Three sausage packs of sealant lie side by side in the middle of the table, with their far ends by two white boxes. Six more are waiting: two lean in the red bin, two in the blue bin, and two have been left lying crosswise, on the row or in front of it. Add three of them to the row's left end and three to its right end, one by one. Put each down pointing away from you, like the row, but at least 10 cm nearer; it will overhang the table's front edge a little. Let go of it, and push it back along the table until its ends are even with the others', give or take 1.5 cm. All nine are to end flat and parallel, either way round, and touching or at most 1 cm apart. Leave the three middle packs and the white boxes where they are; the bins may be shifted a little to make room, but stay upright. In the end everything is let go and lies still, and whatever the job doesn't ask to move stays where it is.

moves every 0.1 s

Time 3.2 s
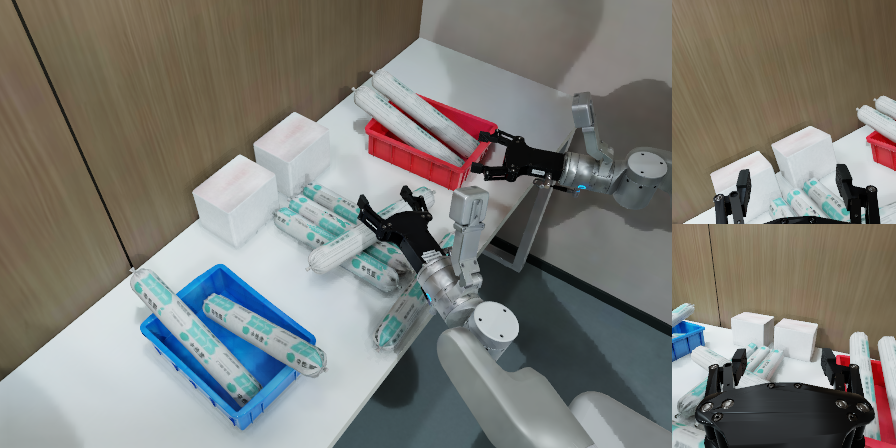C548 R563674451404502528472505404071e701673405 L520660412453493588586521547071e588670283

R497506501503496496494 L501509497495504499494
R494511503506492491494 L503518494490509499494
R492516507510490487500 L502524488485512499500
R490518507512488485500 L502527486483514498500
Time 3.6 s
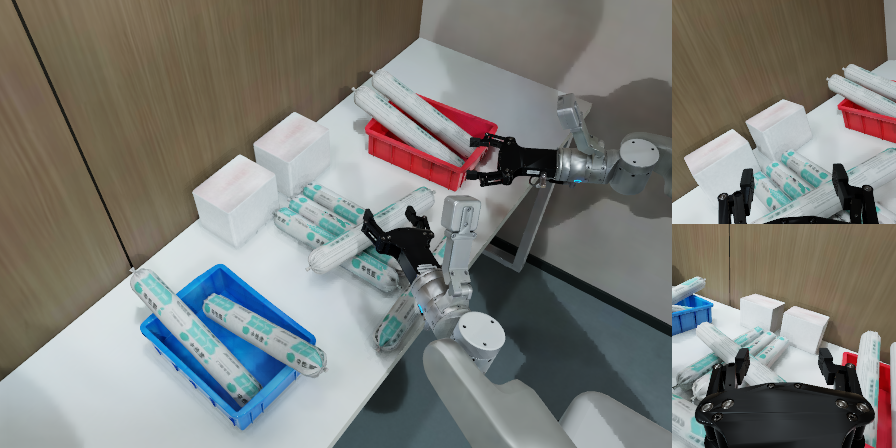C548 R560679452402513517486518403066e699670413 L523669410468510594593524529066e583666278

R490519508512487484500 L501527486482514499500
R489518508512487484500 L500529486482514499500
R489519508513487484500 L502530486482515498500
R489519508513487484500 L501531486482515498500
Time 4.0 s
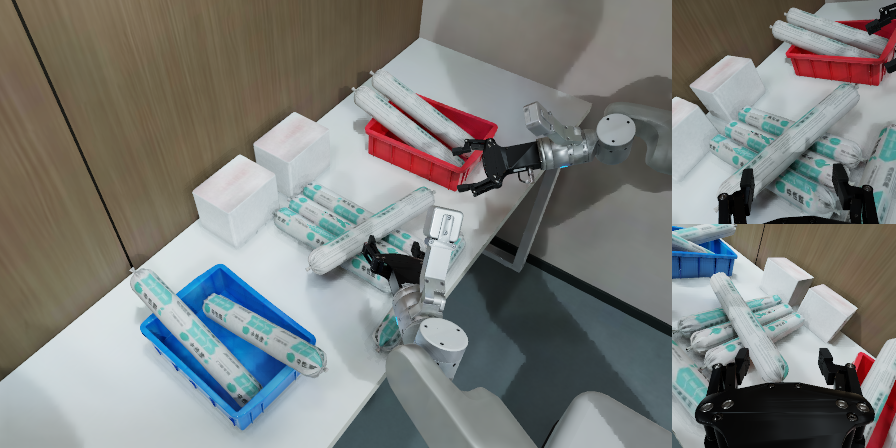C548 R556688454406534502512536408066e693664426 L525682404490536593597524501065e573659274

R490519509512487484500 L501530487482515498500
R490518509512487484500 L501530487482515499500
R489518510512487484500 L500529487482515499500
R489517510512487484500 L500530487481514498500
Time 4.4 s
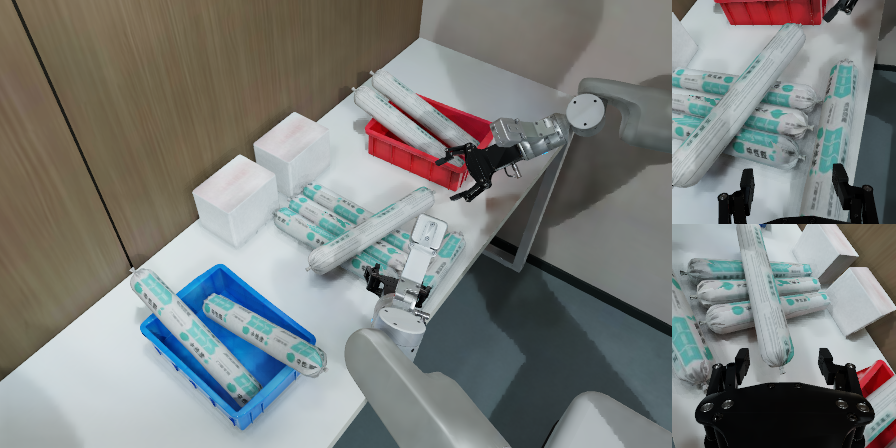C548 R552698457418557492539546420066e683657436 L527696398513559579595516473065e564652279

R490513508510489487500 L500529487482514498500
R491510505508491490500 L502528489483515498500
R494508504506494493500 L502523492485513499500
R495505503504496495500 L502518495488510499500
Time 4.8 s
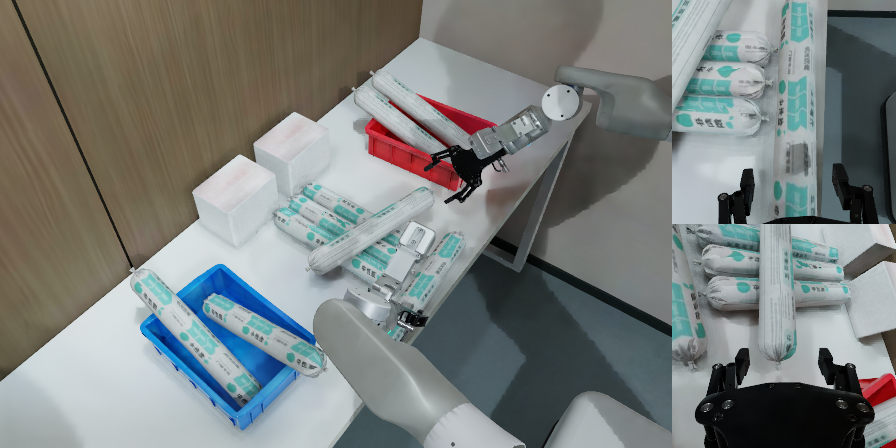C548 R550702459427568490554548431066e674652439 L529708393529575559588503452065e557646290

R497502501502498497500 L501513497492507499500
L501509498494505500500e492488514
L501504499497503500500e494490506
L498501499
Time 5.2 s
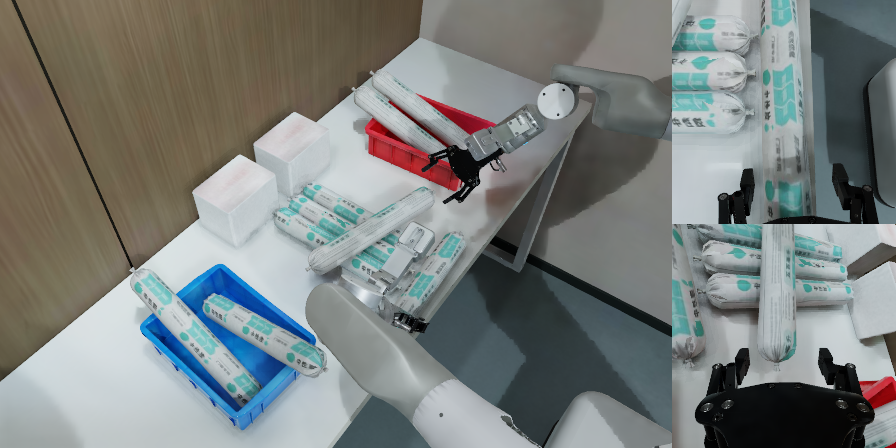C548 R549702459429569490556548432066e672651440 L530711392533579551585499447065e554642295

L498500499
hold
hold
Le492487498
Le485474497
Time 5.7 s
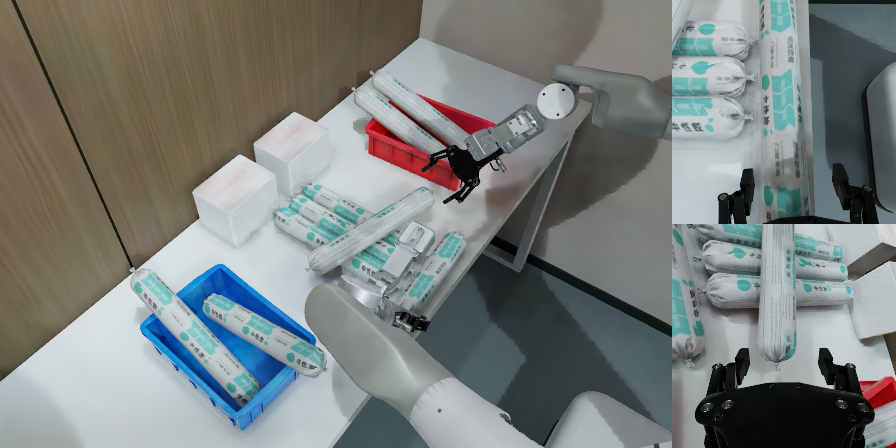C548 R549702459429569490556548432066e672651440 L531711393535578552584498446065e553639295

L495501496e484468499
L496501497e484465502
L492499499e485461505
L485495499501498503500e486460507
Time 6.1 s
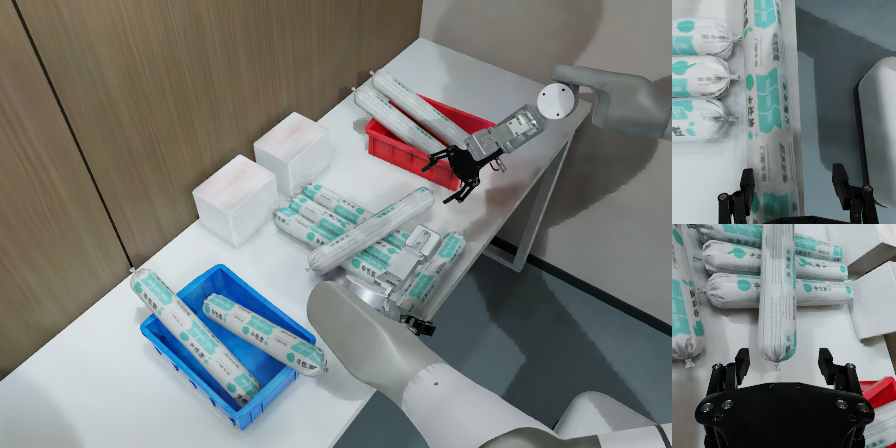C548 R549702459429569490556548432066e672651440 L533713392537579549583497444065e548630296

L484493501502497503500
L487494501502496502500
L493497500501497500500e494480503
L497498500e495483505
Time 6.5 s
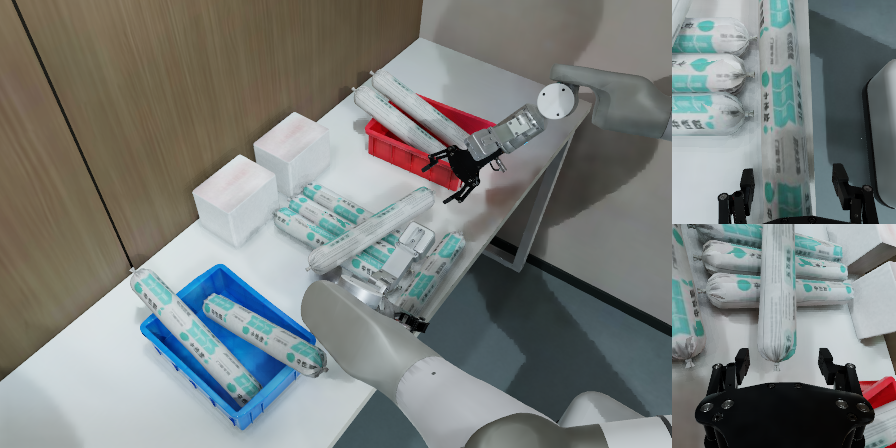C548 R549702459429569490556548432066e672651440 L530711392534579551584499446065e547625297

L497501498
hold
hold
hold
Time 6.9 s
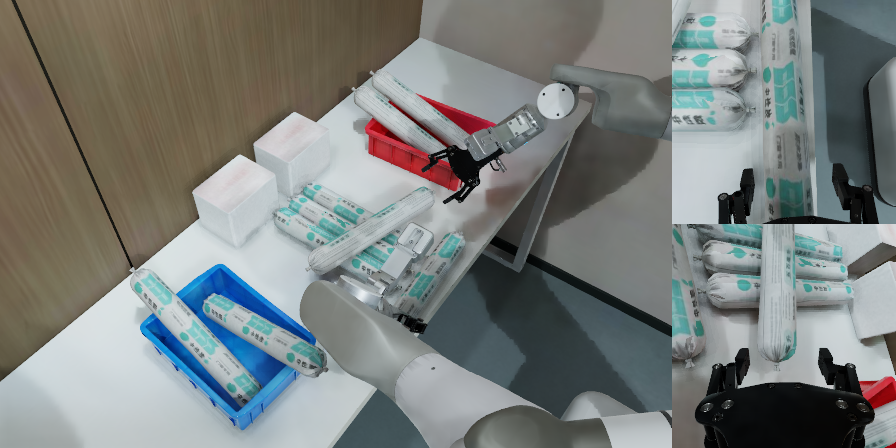C548 R549702459429569490556548432066e672651440 L529711392533579551584499447065e546624297

hold
hold
hold
hold
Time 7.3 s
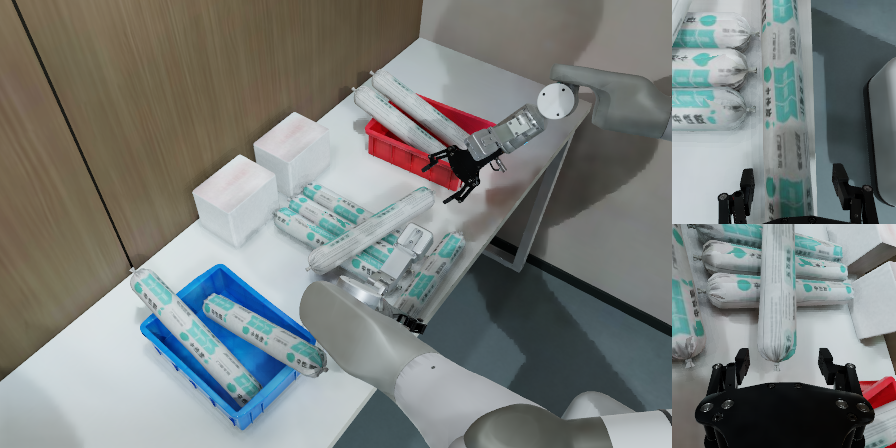C548 R549702459429569490556548432066e672651440 L529711392533579551585499447065e546623297

Re503489509
Re504477518
R502500504e503470521
R502501502e501467520
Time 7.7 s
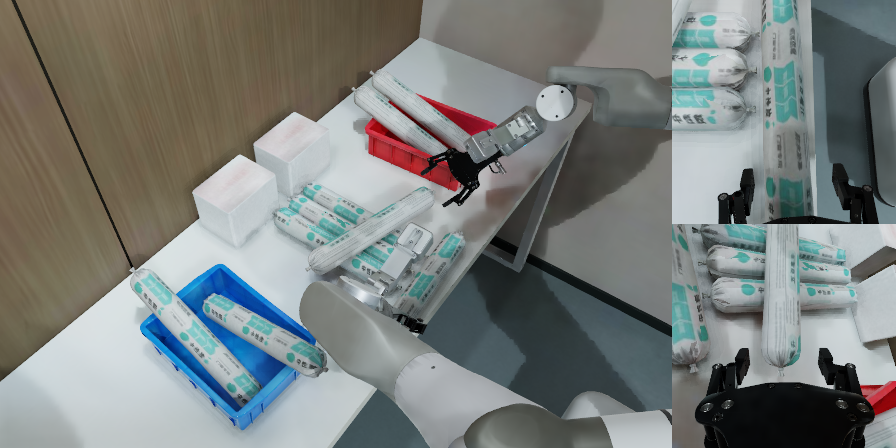C548 R549703457429570488557547432066e672643445 L529711392533579551585499447065e546623297

R502499506e499463520
R502495512e497459520
R502495513e495456518
R504498511499503501500e492452517
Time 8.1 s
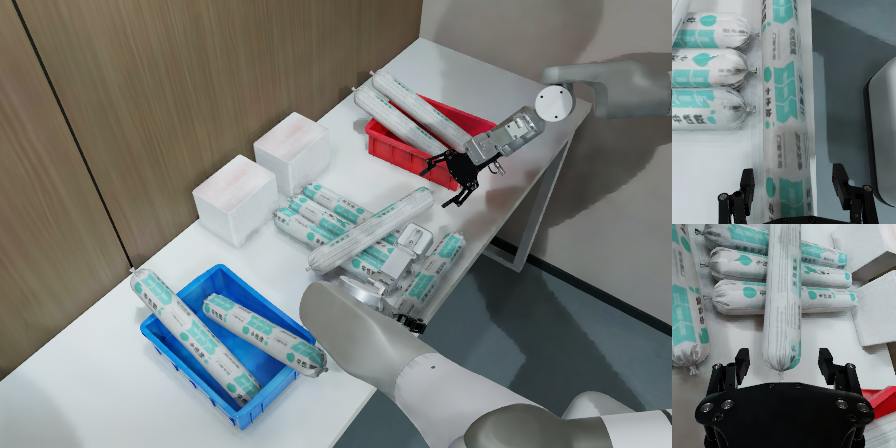C548 R548702457429570488558548434066e671635449 L529711392533579551585499447065e546623297

R505500510e489450516
R506500513500504500500
R508501517500505500500
R507501515499505500500e494464511
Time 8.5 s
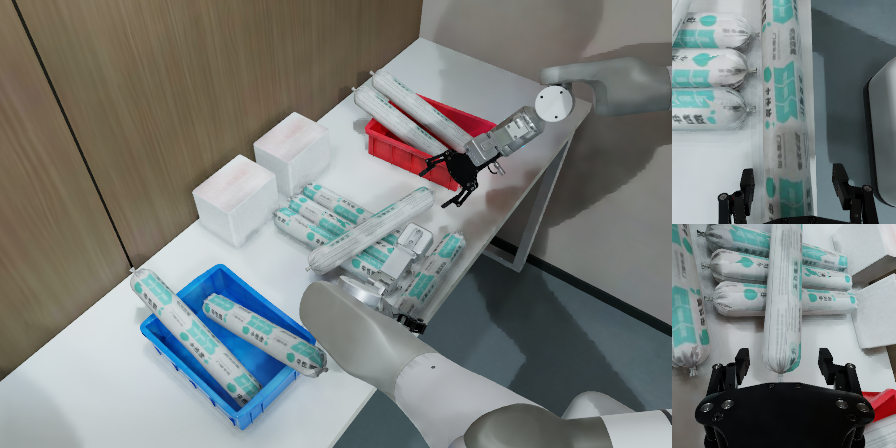C548 R548702456429569487558548435066e670631451 L529711392533579551585499447065e546623297

R506501512499504500500e493464510
R507500516500504500500
R507500518500505500500
R508501518499506500500e498477507
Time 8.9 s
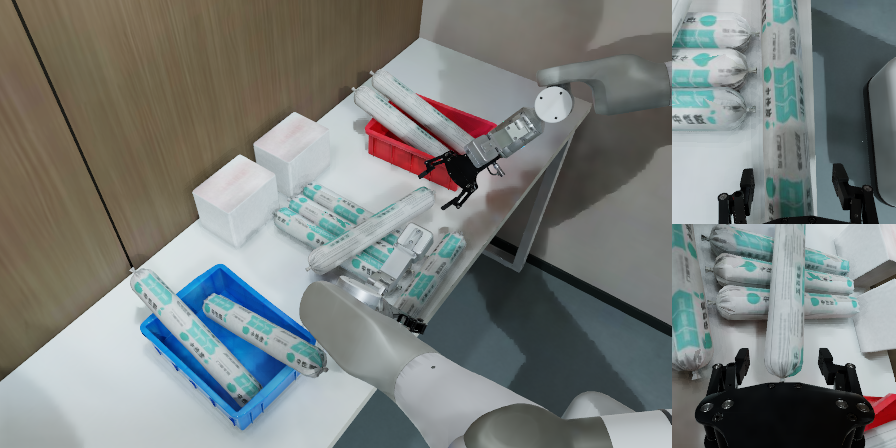C548 R547702455429569487559548436066e669628452 L529711392533579551585499447065e546623297

R508501517499506500500e498477507
R508501519500506500500
R508501519500506500500
R508501518499506500500
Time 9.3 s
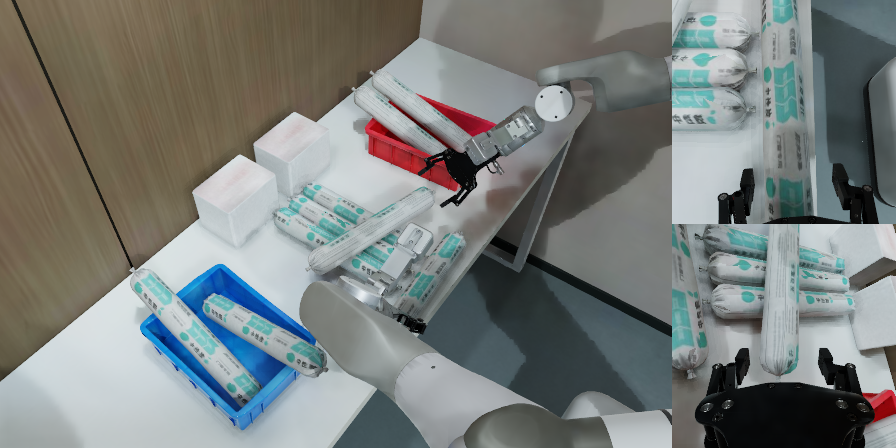C548 R547701457428568488557549434066e668625453 L529711392533579551585499447065e546623297

R509504512499504499500
R508508506499502498500
R507507504
R504504502
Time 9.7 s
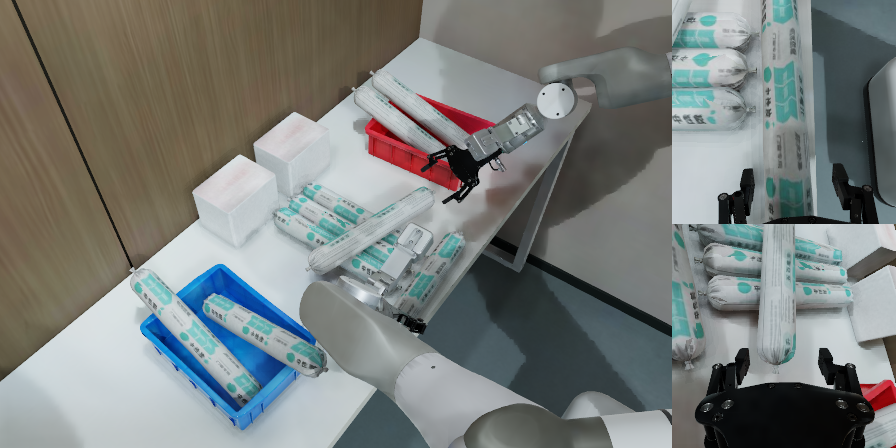C548 R549702459428569489556548433066e668623453 L529711392533579551585499447065e546623297

R502503501
R501502501
hold
hold
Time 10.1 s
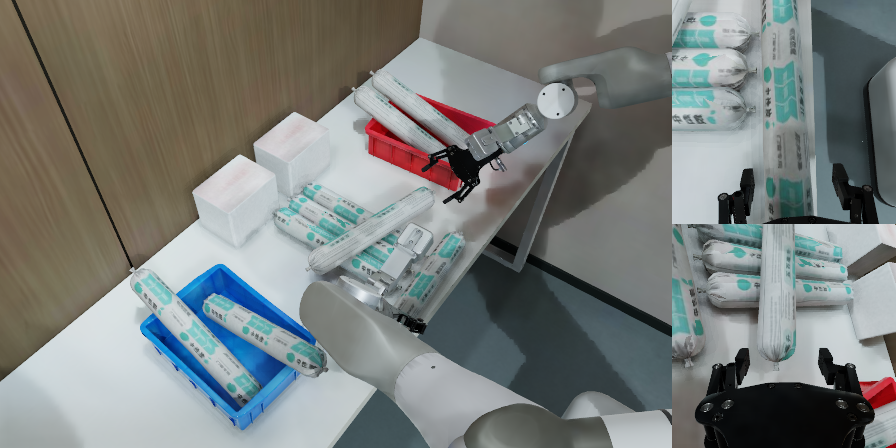C548 R549702459429569490556548432066e668623453 L529711392533579551585499447065e546623298

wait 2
L502504503
L503507507
L506512509500501500500
L507516510
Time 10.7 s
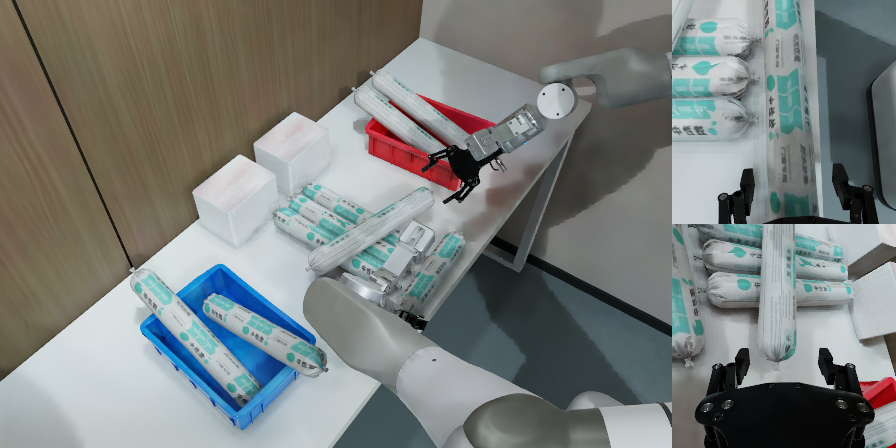C548 R549702459429569490556548432066e668623453 L530713396533579552584500446065e547625301

L508517509
L507517508
L506516507
L507515506
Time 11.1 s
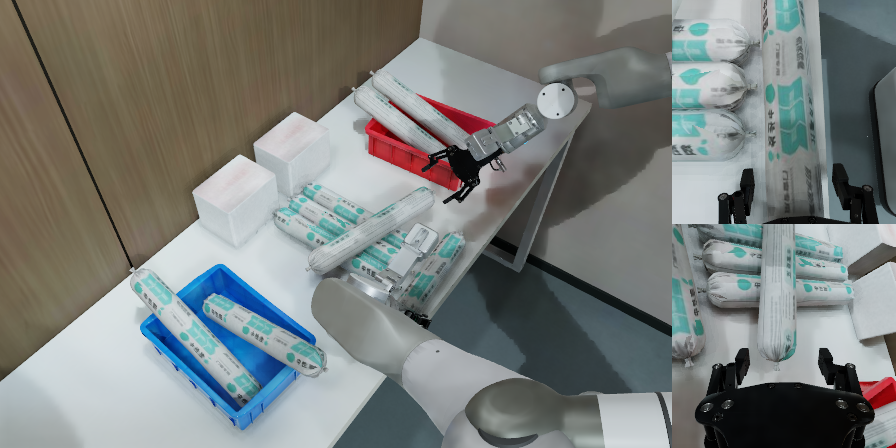C548 R549702459429569490556548432066e668623453 L533719400534579552584500446065e549628306

L505511504
L503509502
L501505500
L501503499
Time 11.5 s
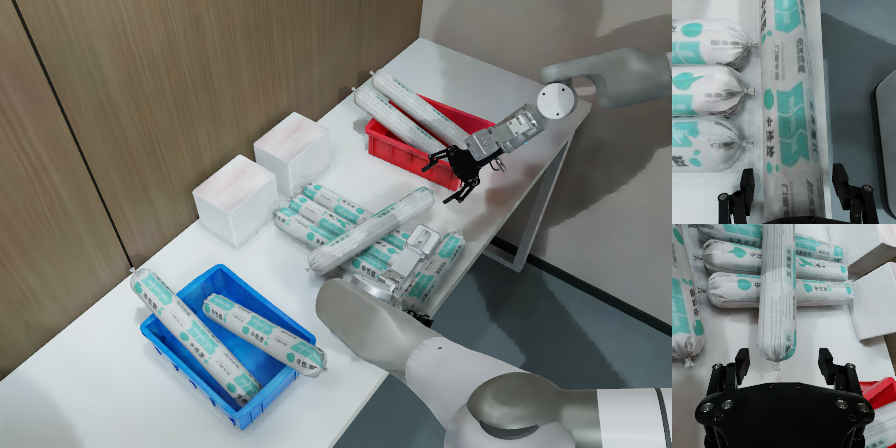C548 R549702459429569490556548432066e668623453 L534722401534579552584499446065e550630308

L500502498500500500460
L500502498500500500460
L500502498499500500460
L500502498499500500460
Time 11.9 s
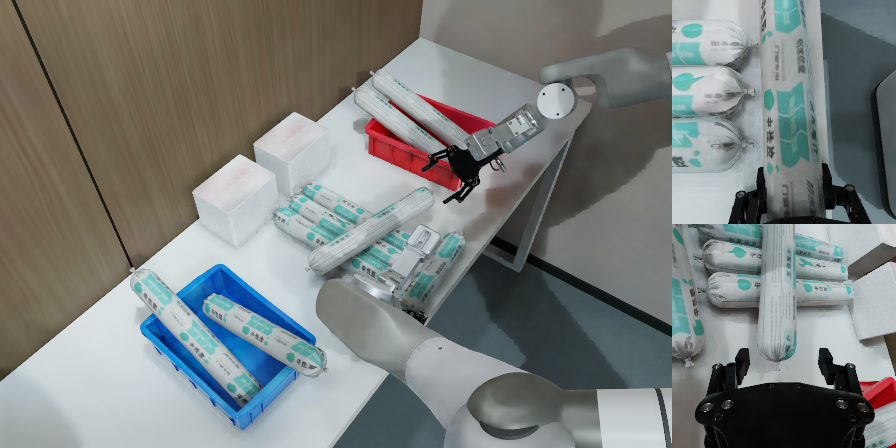C548 R549702459429569490556548432066e668623453 L534722401534579552584500446041e550630308

L500502498499500500460
L500502498499500500460
L500502498499500500460
L500501499
L500501499
L500502499
L500502498
L503484497502500499490
L505466495503500498490
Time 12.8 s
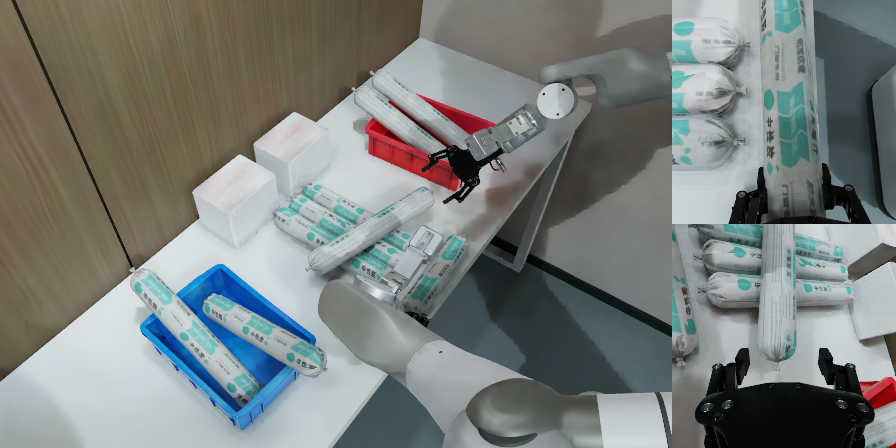C548 R549702459429569490556548432066e668623453 L536720398535579551584498446040e549628304

L505444496507499496490
L504428500510498495490
R496500493 L496440497509489497490
R491500486 L488457494508479499490
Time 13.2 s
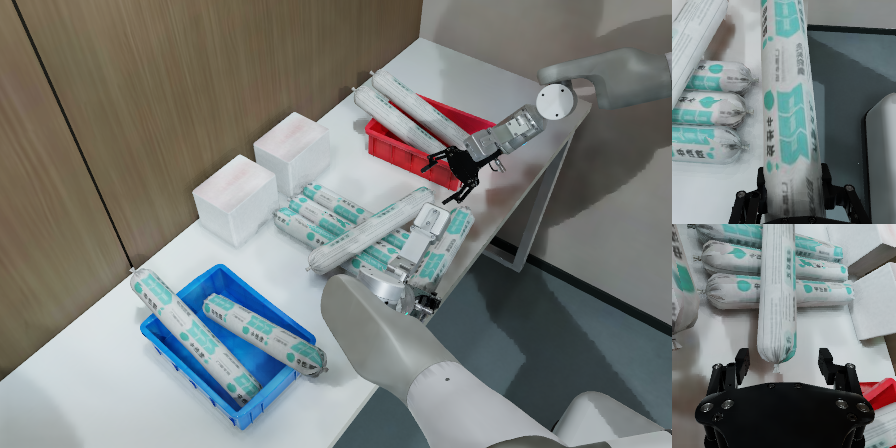C548 R548702458429569490556548432066e667623453 L536700396531573561590499456041e546621288

R488500482 L486476490506476500490
R488500482 L487487491504476500490
R491500486 L488492491504476500490
R493499490 L487492492505476500490
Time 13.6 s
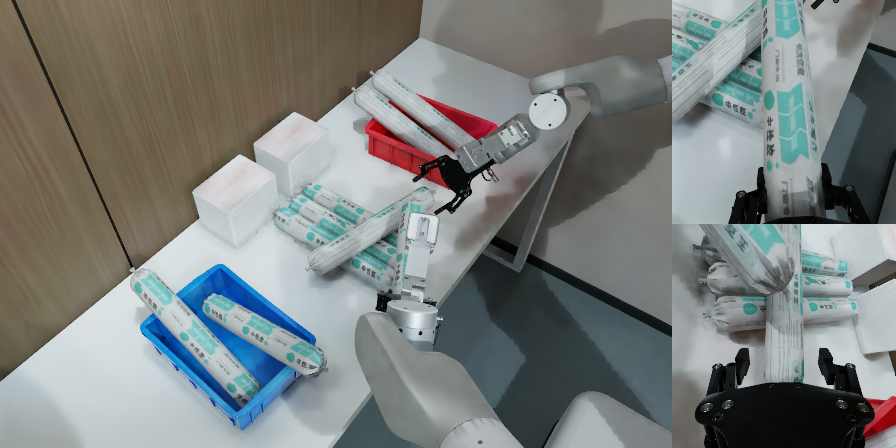C548 R544702452429569490556548433066e664623452 L529697390505570571600501492041e549620273

R497500495 L487492492504475500490
R499500498 L487492492504475500490
L487492493505476500490
L486493492505476501490
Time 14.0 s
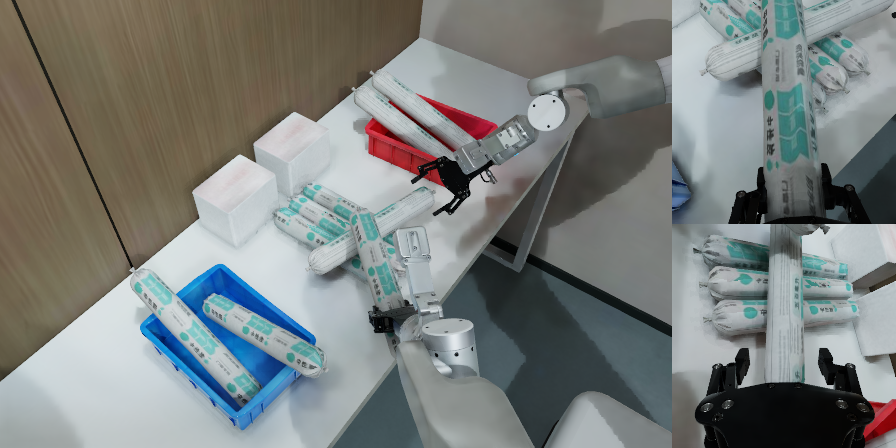C548 R544702451429569490556548433066e664623452 L523698384477568570595502530041e552622266

L486492493505476501490
L487491494505476501490
L486493494504476501490
L488495495504476500490
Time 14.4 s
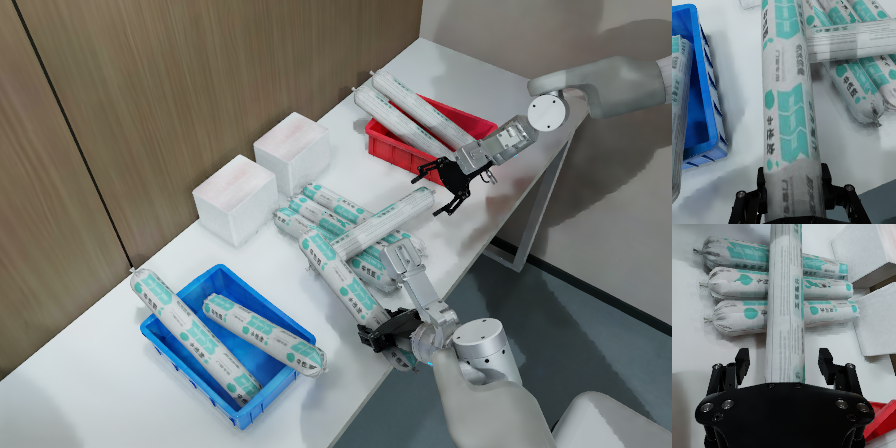C548 R543702451429569490556548433066e664624452 L517698378451566558578502563041e553627266

L488507496503477498490
L488518497501477497490
L493526500498487496490
L498527505498497495490
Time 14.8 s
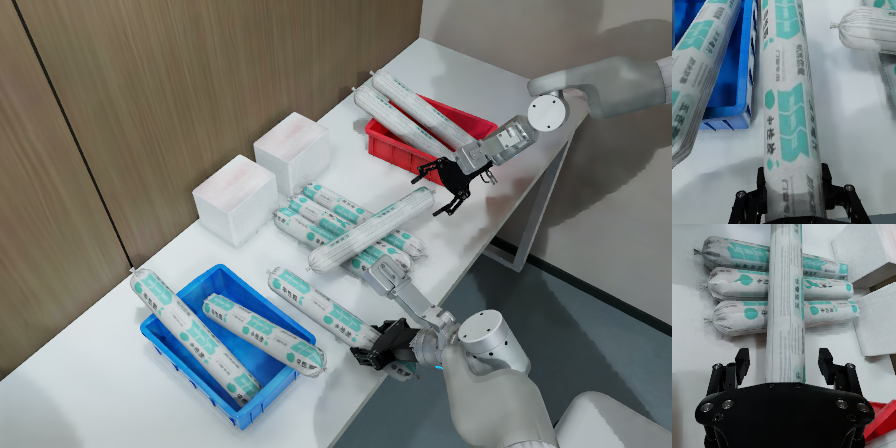C548 R544702451429569490556548433066e664624452 L514708375443570543560500580041e554634272

L498520505499499496490
L497514503499499497490
L498503504
L498497504
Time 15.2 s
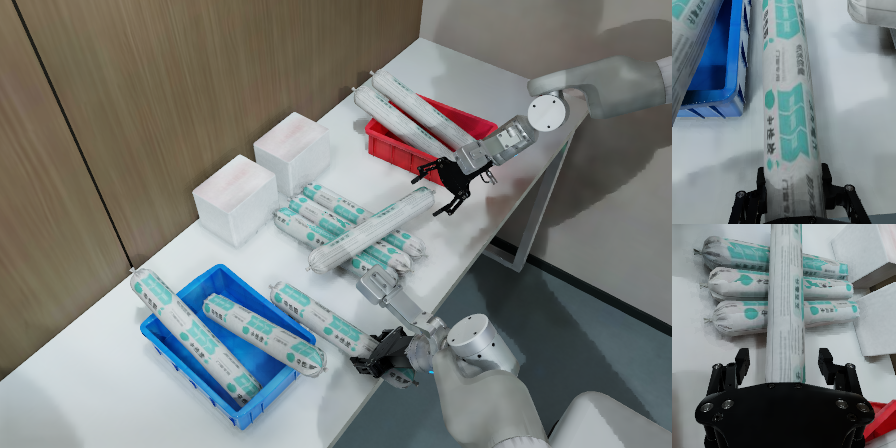C548 R544702451429569490556548433066e664624452 L514715375446573541560500580041e554636274

L497494504
L497494504
L497494504
L497494504
L497495503
L497495503
L498496502
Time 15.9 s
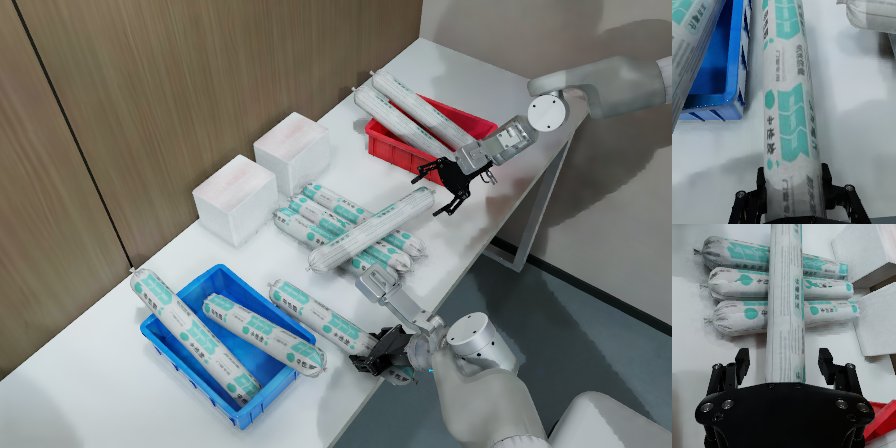C548 R544702451429569490556548433066e664624452 L514714376445573541560499580041e554636275

L499498501
hold
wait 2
R496503499
R492507499
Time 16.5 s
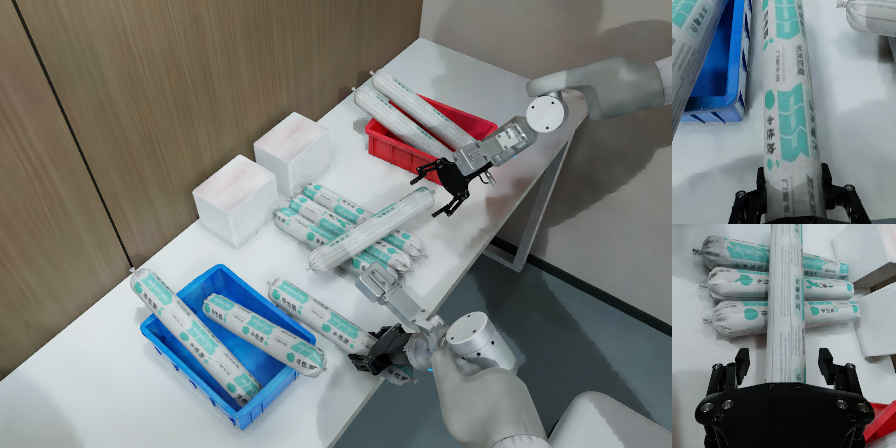C548 R543703451429569490556548433066e662624451 L513713376445573541560499580041e554636275

R488510498
R487512499499500500500
R487513498
R487513499
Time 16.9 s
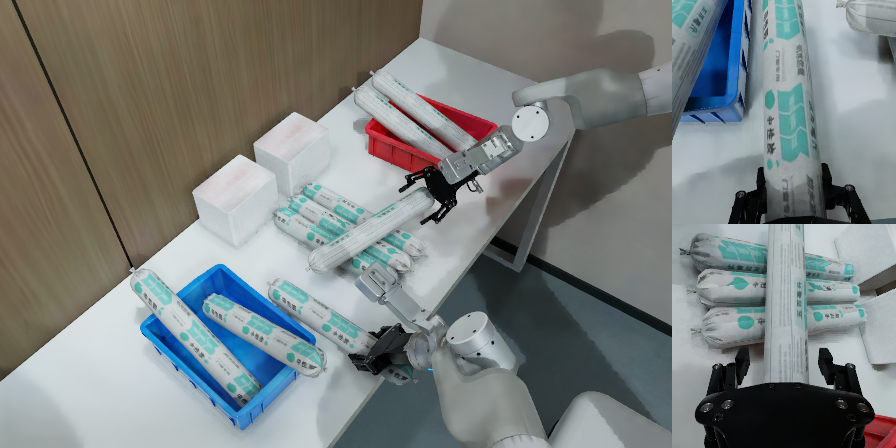C548 R537708450429569489556547432066e656627448 L513713376445573542560499580041e554636275

R488512499
R489511500
R493508500
R495505499
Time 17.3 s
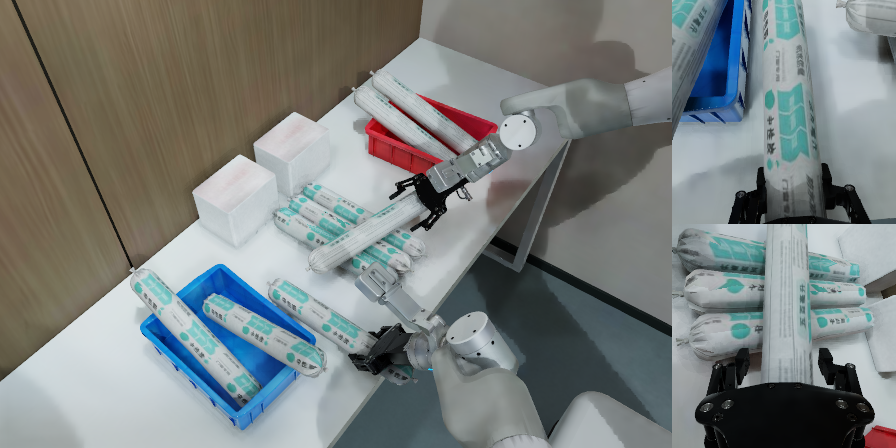C548 R533712450429569489556547432066e652630444 L513713376445573542560499580041e554636275

R497502500
hold
R500500501500499500460
R500500501500499500460
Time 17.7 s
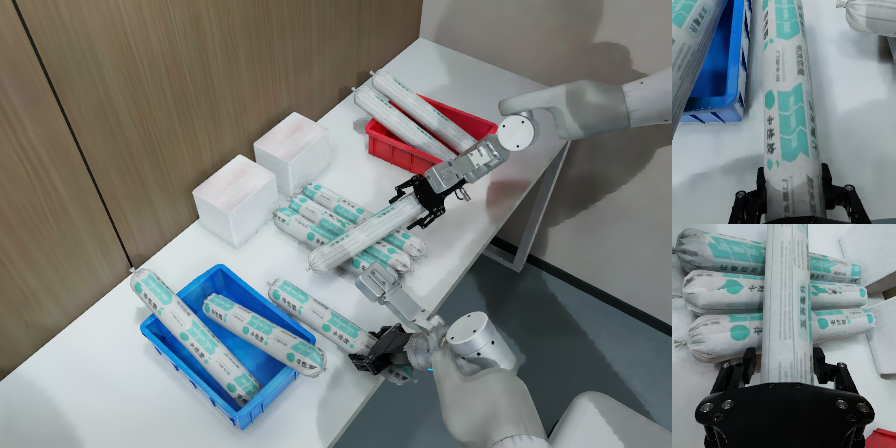C548 R533712450429569489556547432049e651630444 L513713376445573542560499580041e554636275

R500500501500500500460
R501501500500500500460
R500501500500500500460
R500501500500500500460
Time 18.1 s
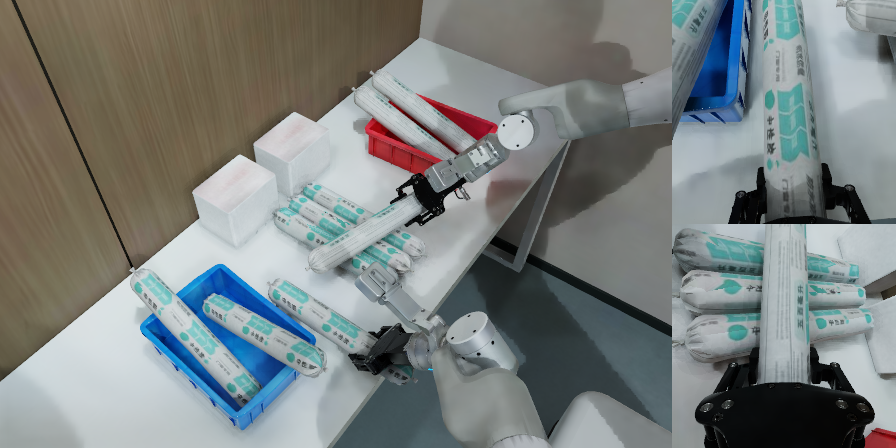C548 R533712450428569489556547432043e652630444 L513713376445573542560499580041e554636275

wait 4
R506484495496498502490
R512467490492496504490
R514464490488506506490
R510465490485517508490
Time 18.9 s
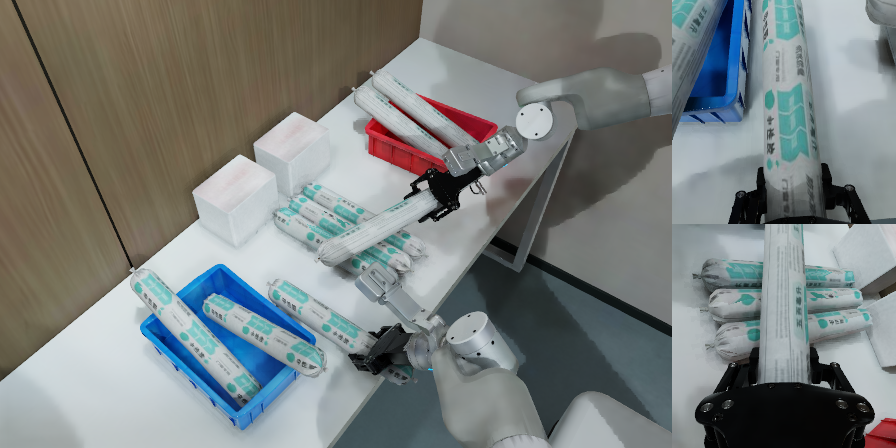C548 R539706447427566484554541426043e659628449 L513713376445573542560499580041e554636275

R513482486486520507490 L510498514
R513494486488521505490 L521496527
R512497487488521504490 L534494544
R511495488488522504490 L538494550
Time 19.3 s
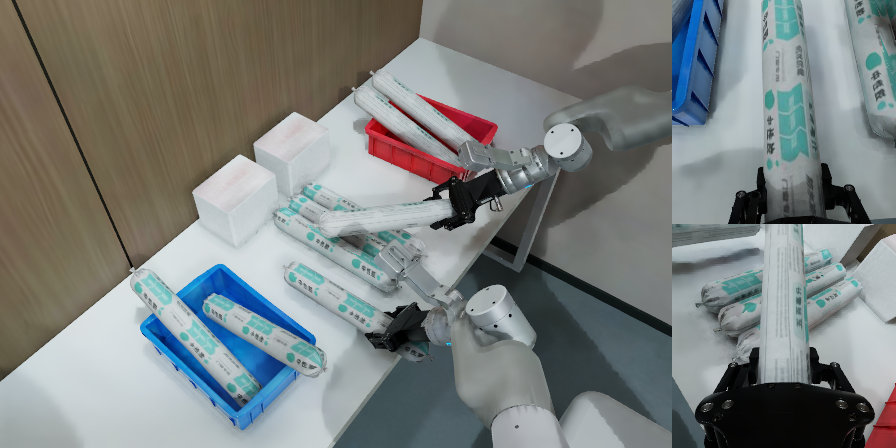C548 R547705442420560499520525405043e672634450 L522712388445573541559500581041e554640284

R511495489488522505490 L529504539
R511495489488521505490 L518515524
R511496489488522505490 L505519506
R510495490489522505490 L504518500
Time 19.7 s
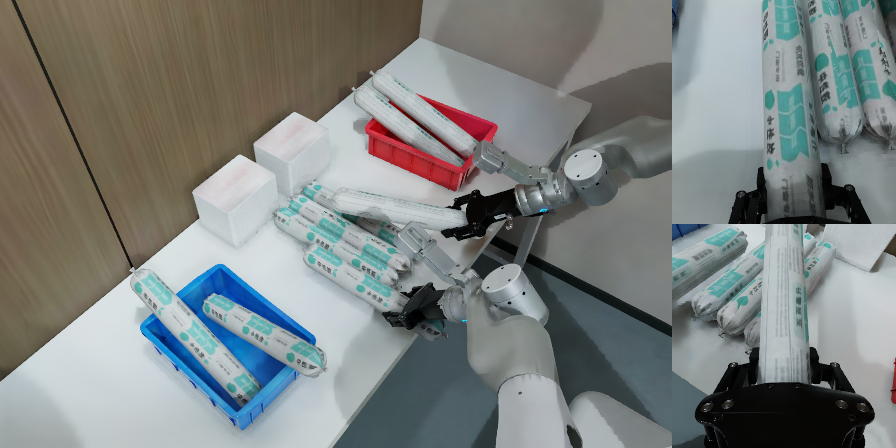C548 R554708439421559517485509402043e678642447 L528715397445572542559498580041e556644294

R510495488488522505490 L502511499
R509495487488522505490 L502506498
R509499489488522504490 L502503499
R509503489487522503490 L502503499
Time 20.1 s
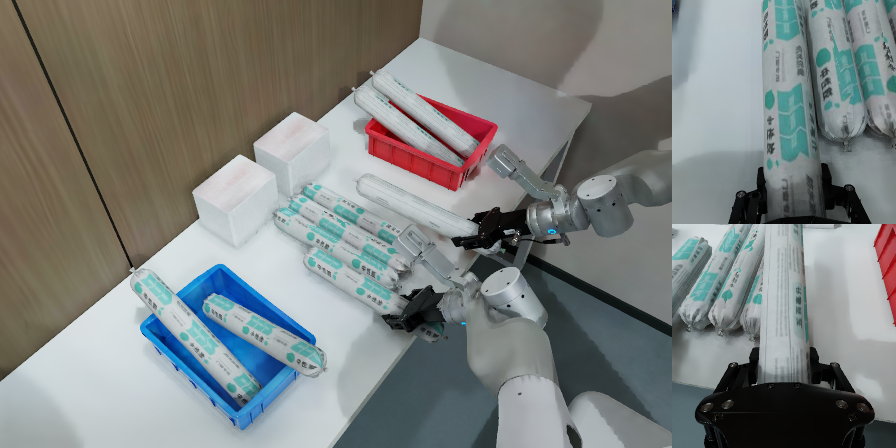C548 R560711434429562533453492412043e679650442 L528717397445572542559499581041e556645294

R505511492489514499490 L502503499
R500518495491507496490 L502503499
R497515502495503497490 L501502499
R496509504497501498490
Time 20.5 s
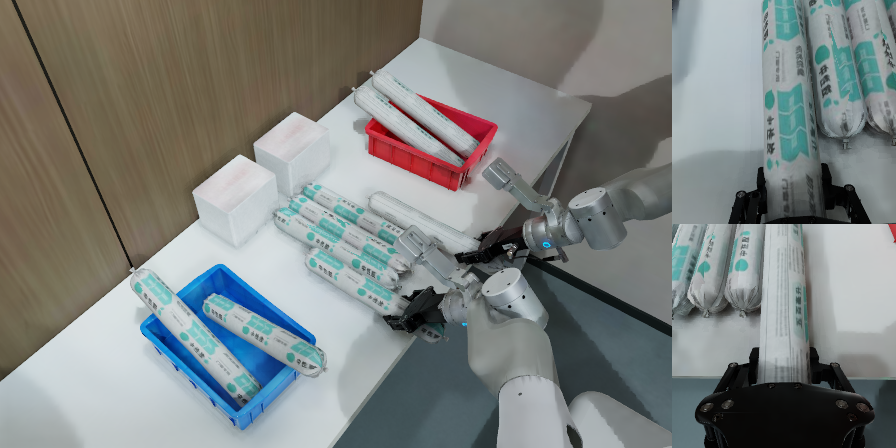C548 R563720432437571531443486419043e677654438 L528717397445572542560499580041e556645294

R495500503
R494493504
R493490504
R493491504
R494491504
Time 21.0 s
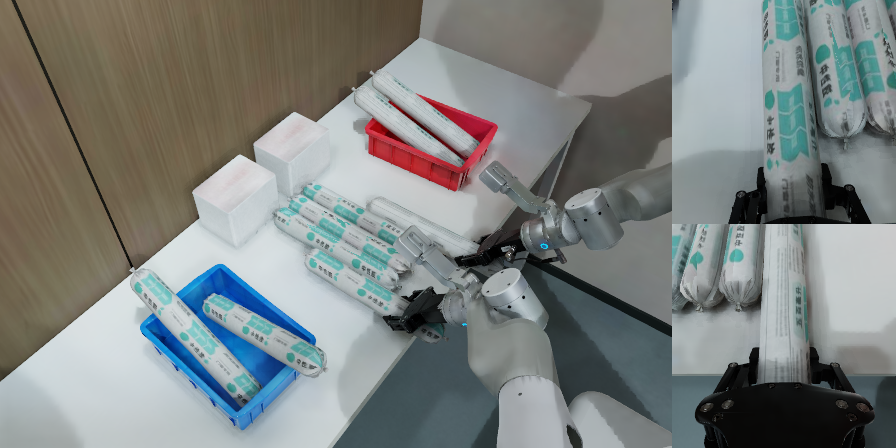C548 R563721432438572531443485419043e676654438 L528717397445573542560499580041e556645294

R494490504
R495492503
R497495501
R499498501
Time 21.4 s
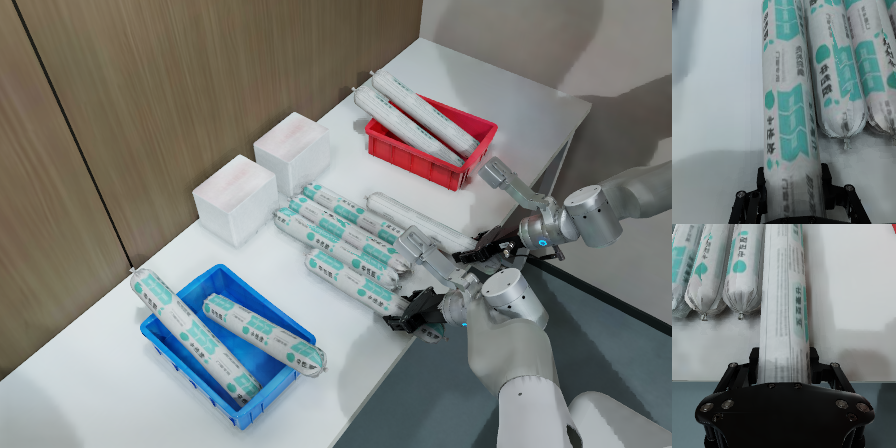C548 R562720432437571531443485419043e676654438 L528717397445573542560499580041e556645294

R499498500
hold
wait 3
L500503501
L500506501
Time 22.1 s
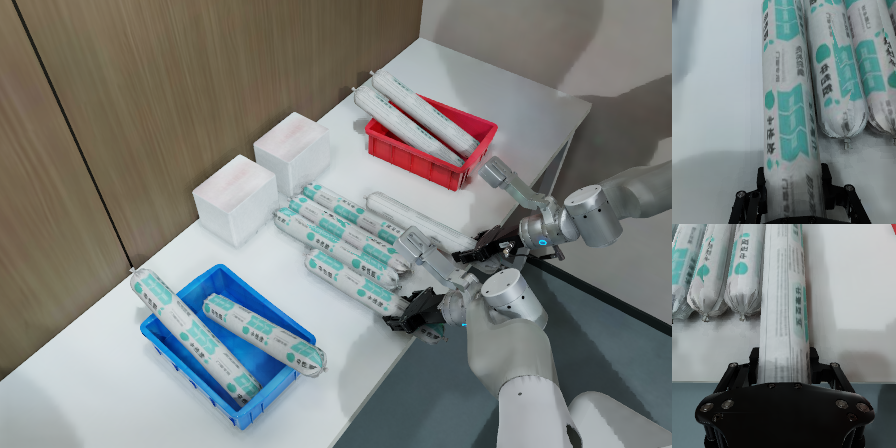C548 R562719432437571531443485419043e676654438 L528718397445573542560499580041e556645294

L501508501
L500508501
L500505501
L501502500
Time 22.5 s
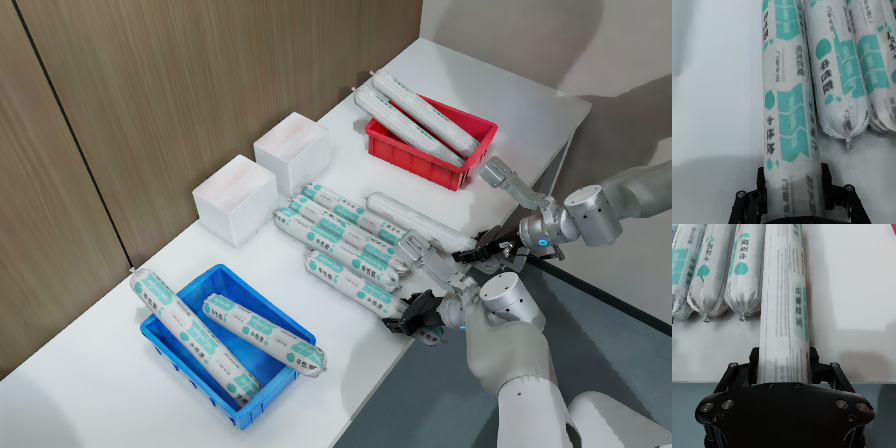C548 R562719432437571531443485419043e676654438 L528720397445572542560499580041e557646295

L501501499500500500519
L501501499500500500519
L501501499500500500515
L502502499
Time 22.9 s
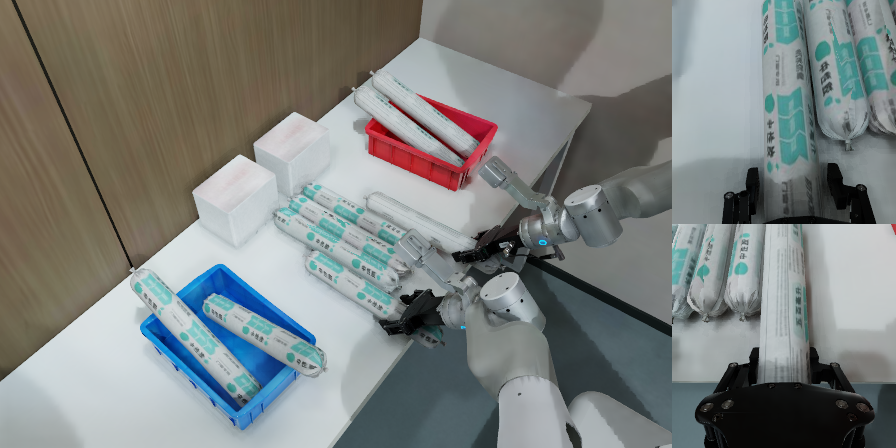C548 R562719432437571531443485419043e676654438 L528720398444572542560499580057e557646295

L501502499
L501502499
L501502499
L511499490
L522497482499500499500
L533502472496500496500
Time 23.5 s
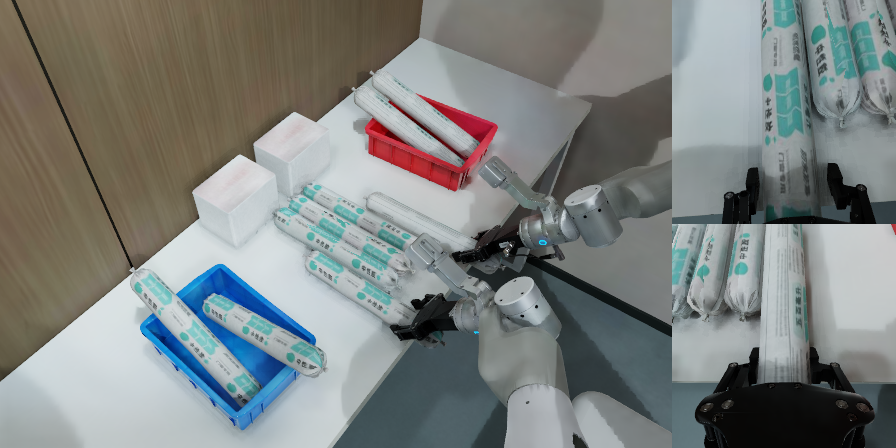C548 R562719432437571531443485419043e676654438 L534719393445573541559499580057e557646291

L539505468494500493500
L541507466493501492500
L541507466493501492500
L526510478496500495460
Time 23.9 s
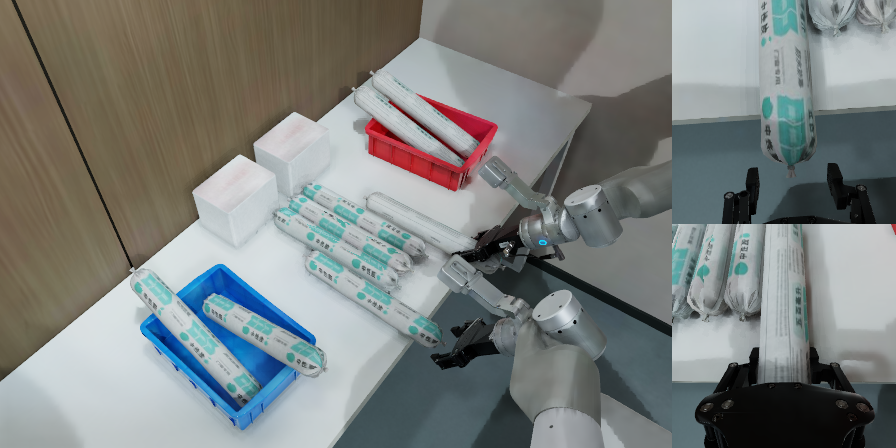C548 R562719432437571531443485419043e676654438 L550721381454582535559499580051e558646285

L510512491499500499460
L500510498500500500460
L497508501500500500473
L493504505500500500487
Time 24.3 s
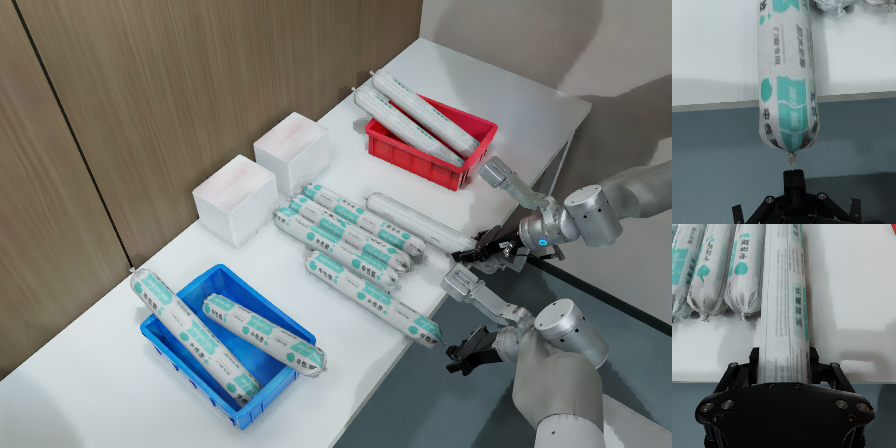C548 R562719432437571531443485419043e676654438 L551724380454582535559499580000e559647285

L490502508
L488498509
L487494510
L485492513e493492510
